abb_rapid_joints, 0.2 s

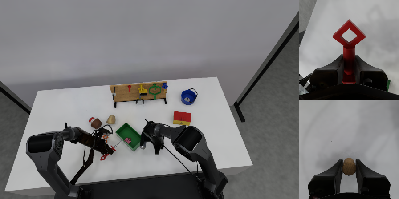R joints 39 122 -68 -8 56 -30, 244 -104 64, -5 -27 -96, -98 20 0, 22. L joints 0 112 -43 -48 47 84, 234 184 76, -15 -55 -82, 64 58 -51, 16. Camera -89 -33 1042, 56 -3 -83, -8 -100 -2
T_ROB_R: MoveAbsJ [38.7,122.3,-68.3,-7.9,55.6,-30.2], vmax, fine, tool0;
T_ROB_R: g_MoveTo 22.3;
T_ROB_L: MoveAbsJ [0.1,112.4,-42.7,-47.7,46.5,83.5], vmax, fine, tool0;
T_ROB_L: g_MoveTo 15.9;

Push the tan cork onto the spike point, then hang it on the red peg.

T_ROB_R: MoveAbsJ [38.3,121.9,-68.6,-7.3,56.0,-30.8], vmax, fine, tool0;
T_ROB_R: g_MoveTo 9.1;
T_ROB_L: g_MoveTo 0.0;
